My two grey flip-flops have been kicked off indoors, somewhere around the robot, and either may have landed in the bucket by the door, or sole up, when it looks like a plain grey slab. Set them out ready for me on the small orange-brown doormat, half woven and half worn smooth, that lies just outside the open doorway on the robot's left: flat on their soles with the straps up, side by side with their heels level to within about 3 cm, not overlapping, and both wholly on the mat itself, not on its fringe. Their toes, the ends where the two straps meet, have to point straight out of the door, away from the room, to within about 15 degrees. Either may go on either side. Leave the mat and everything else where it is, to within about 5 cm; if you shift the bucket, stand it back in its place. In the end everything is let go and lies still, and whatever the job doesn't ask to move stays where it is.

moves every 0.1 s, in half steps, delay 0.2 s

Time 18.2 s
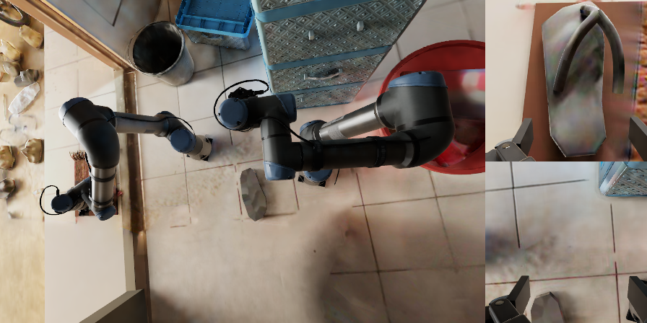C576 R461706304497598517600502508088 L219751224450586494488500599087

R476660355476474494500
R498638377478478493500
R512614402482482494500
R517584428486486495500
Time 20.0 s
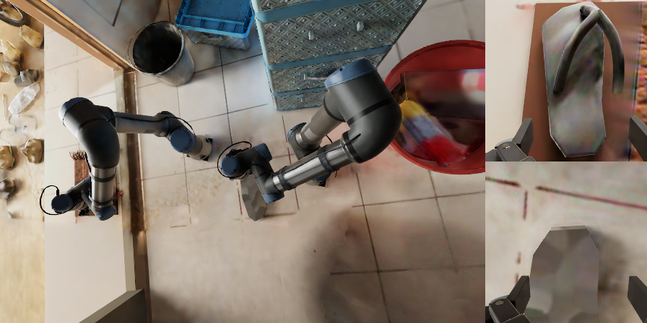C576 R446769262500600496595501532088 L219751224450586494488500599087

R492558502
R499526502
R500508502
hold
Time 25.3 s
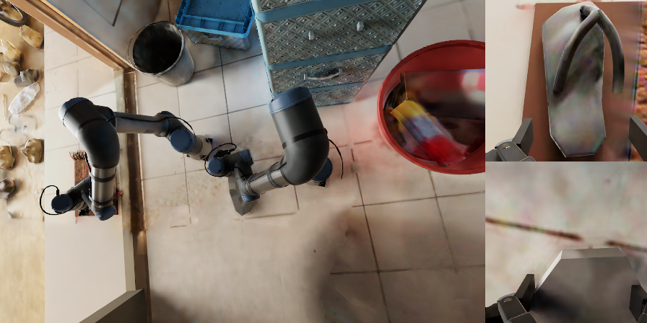C576 R423789268500600500594500534080 L219751224450586494488500599087

hold
R500472500
R500446500
R498402500
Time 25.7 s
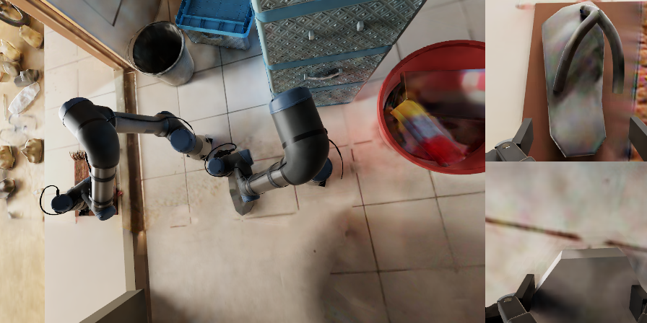C576 R424789268500600500594500533080 L219751224450586494488500599087

R498382500
R498414500
R498464500
hold
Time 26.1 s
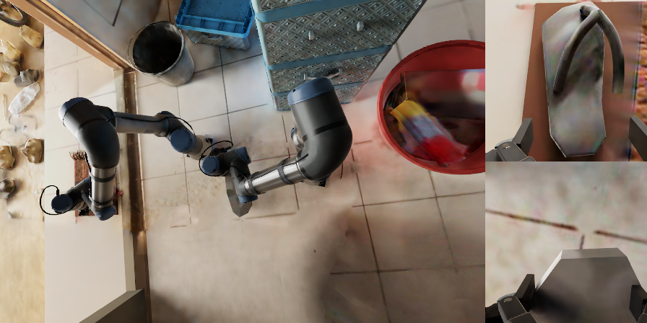C576 R424773268500600500594500534080 L219751224450586494488500599087

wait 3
R494496493498496500490
R479486472498488500490
R455472443500472500490
R433458407500458500490
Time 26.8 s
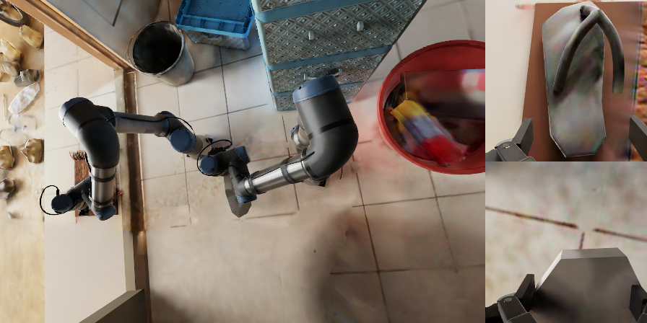C576 R423770267500600500594500535080 L219751224450586494488500599087

R418446378500444500490
R412434349500434500490
R414426322502424500490
R423420299502418500490
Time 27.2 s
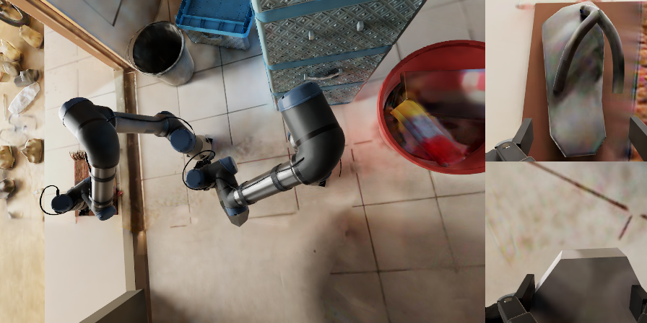C576 R411762250500600500581500559080 L219751224450586494488500599087

R436418279500414500490
R456416268500412500490
R481420259500412498490
R502422262500412500490
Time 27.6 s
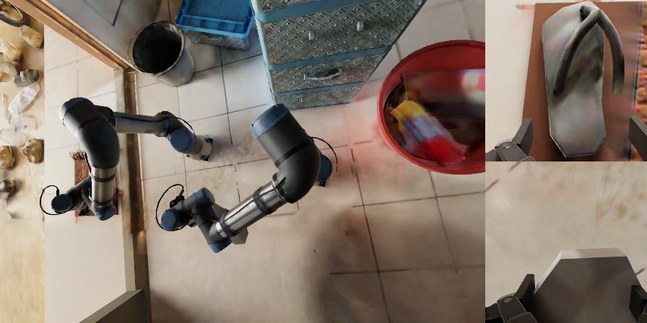C576 R397747213500600500540500592080 L219751224450586494488500599087

R523428271500414500490
R539432288500418500490
R549440310502426500490
R556450337502436500490
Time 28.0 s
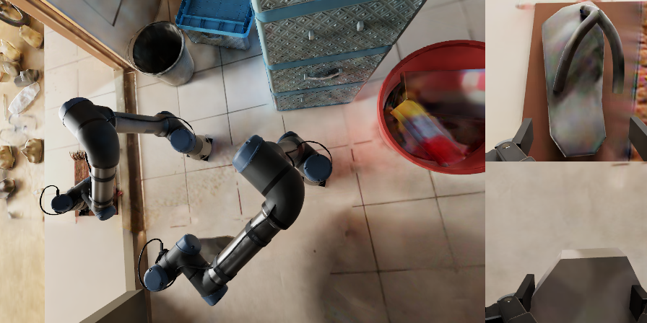C576 R397733170500600500486500599080 L219751224450586494488500599087

R554462369500448500490
R543472402500462500490
R529484441500476500490
R516494473502490500490
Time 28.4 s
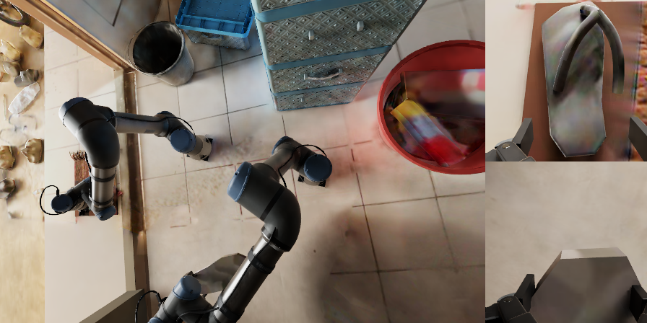C576 R406724142500600500449500586080 L219751224450586494488500599087

R505500495
hold
hold
hold
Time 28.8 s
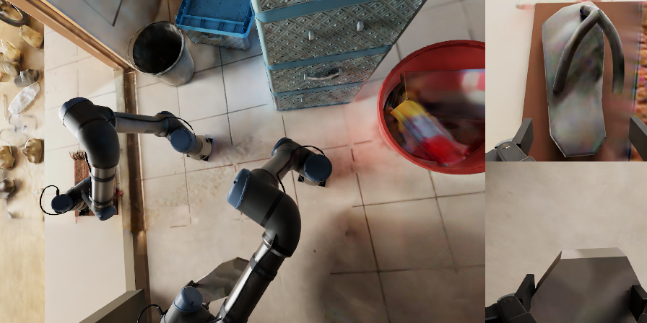C576 R409723137500600501443500582080 L219751224450586494488500599087

L502500491500496500500
L513500468499486502500
L530502431500472506500
L552504396500458508500
L572504368501444512500
L592502351500434515500
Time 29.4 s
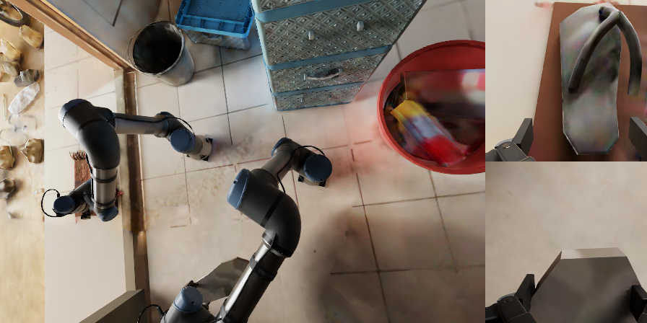C576 R409723137500600501443499582080 L223751216449585488477500597087

L616498337499426521500
L635496332498420523500
L654492335497416528500
L667488344495416530500
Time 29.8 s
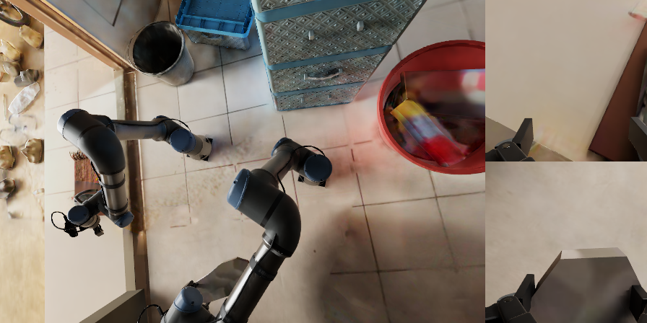C576 R409723137500600501443499582080 L240751189450580466440496580087

L679484358494418534500
L681482376492422535500
L680480397490426535500
L669480418489434532500
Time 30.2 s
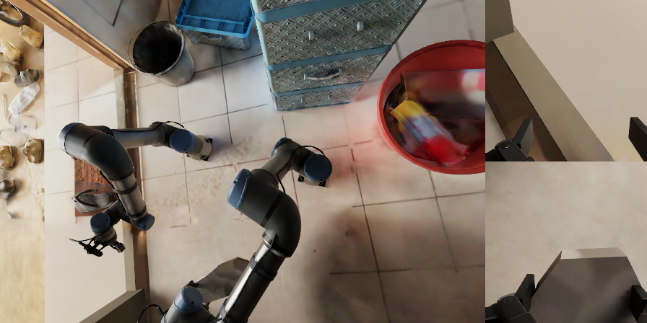C576 R409723137500600501443499582080 L270748161460569440410482539087

L653480437489442530500
L628482453492454525500
L599486469493466520500
L562492482495480512500
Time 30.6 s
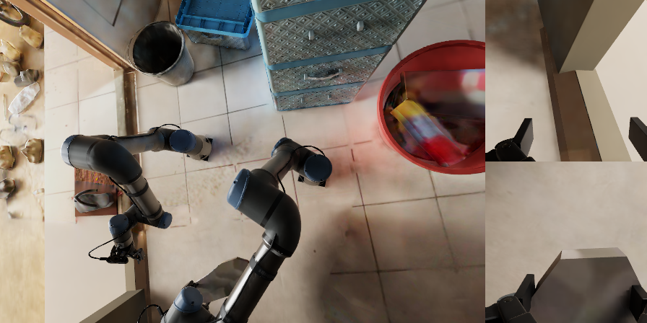C576 R409723137500600501443499582080 L300744147476558422407464503087

L527496493497490505500
L508500498
hold
hold
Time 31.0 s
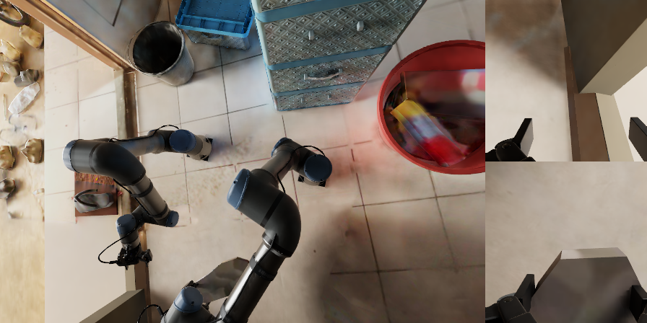C576 R409723137500600501443499582080 L310743144482554418410458492087

hold
L510496498499498502500
L533492492496488507500
L569488487493476514500
L607484483489464521500
L640480483485454529500
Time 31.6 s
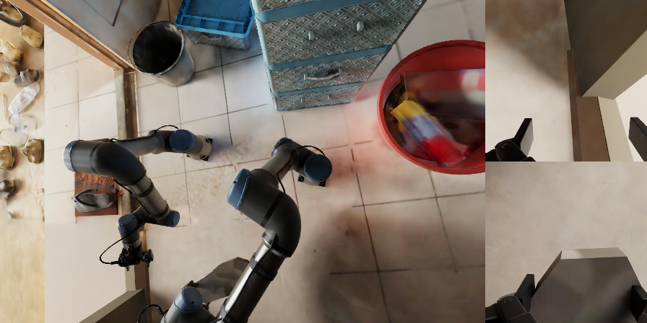C576 R409723137500600501443499582080 L314742143484553417411455489087

L666474489480448534500
L685470499475442539500
L700464516471438542500
L706460531466436544500
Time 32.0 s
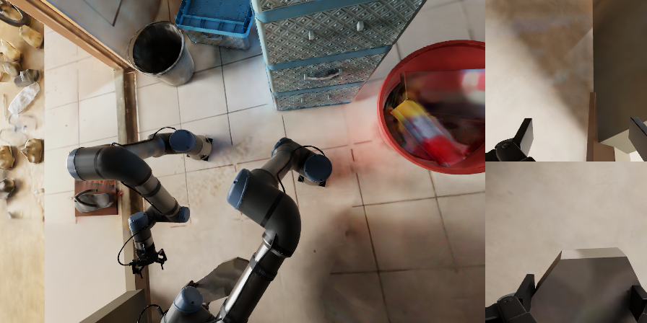C576 R409723137500600501443499582080 L340738140501542409427438471087

L706458549461438543500
L698456564457442542500
L683458578454446540500
L666458586455450536500
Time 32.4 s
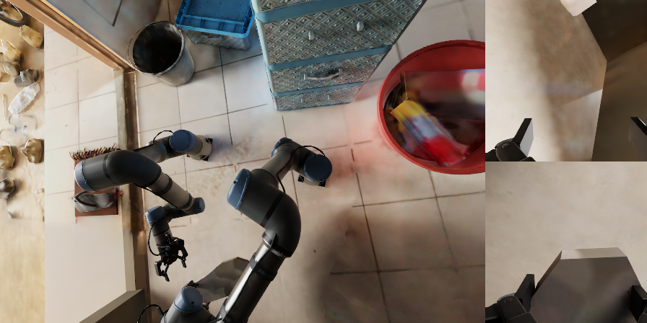C576 R409723137500600501443499582080 L377730146528524407461414466087

L644462589456456532500
L620466585459464527500
L596472577464470521500
L569480561473478515500
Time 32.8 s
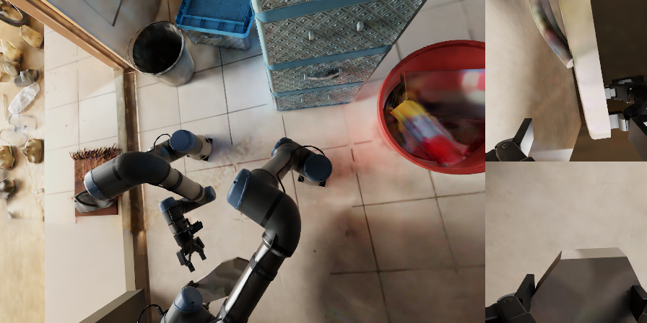C576 R409723137500600501443499582080 L406722162552508415490402485087

L541488539484486508500
L518496516495494503500
L505500503
hold
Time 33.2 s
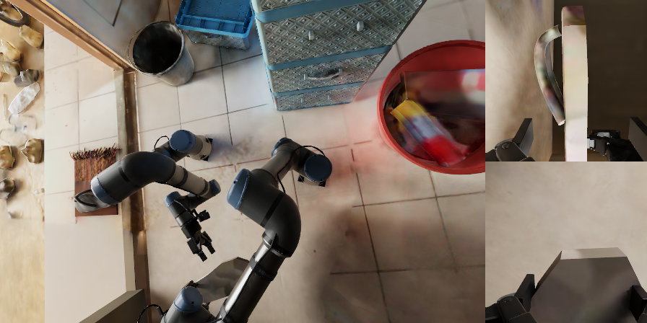C576 R409723137500600501443499582080 L418719171562500422500400500087

hold
hold
L522502472500502502500
L562504420499504502500
L582504401499504504500
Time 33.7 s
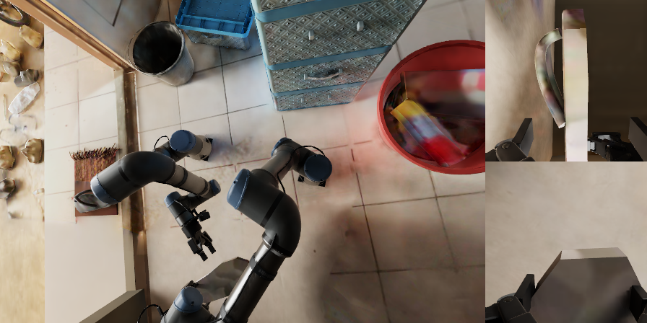C576 R409723137500600501443499582080 L418719171563500422500400500087

L556504436
L518502481
hold
hold
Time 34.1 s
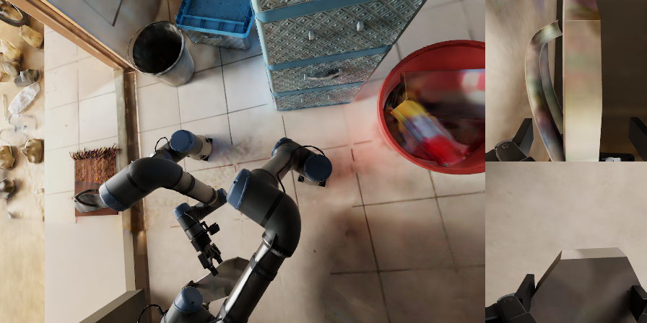C576 R409723137500600501443499582080 L429719158561501421502400500087

hold
L500502500500500500460
L500500500500500500460
L500500500500500500460
L500500500500500500460
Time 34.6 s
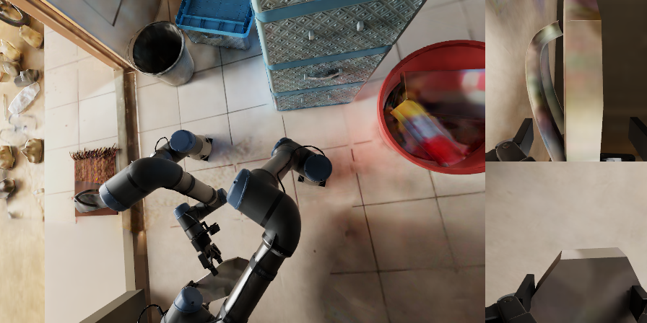C576 R409723137500600501443499582080 L429719158561501421502400500079

L500500500500500500460
L500500500500500500461
L500500500500500500472
L500500500500500500483
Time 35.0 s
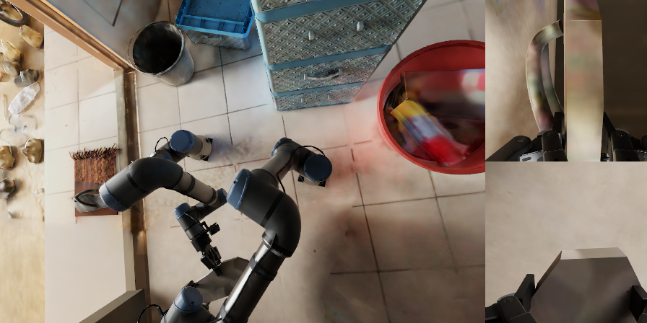C576 R409723137500600501443499582080 L429719158561501421502400500030

L500500500500500500483
R500498500498500500514 L500500500500500500483
R500498500498500500508
R500476500500500500508
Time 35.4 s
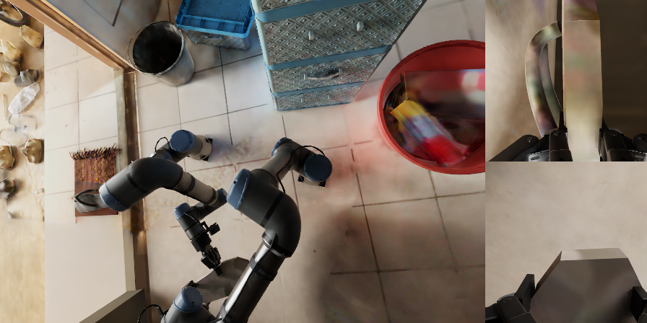C576 R409723137500600501443499582080 L429719158561501421502400500025

R500454500500500500507
R500414500
R500396500
R500378500
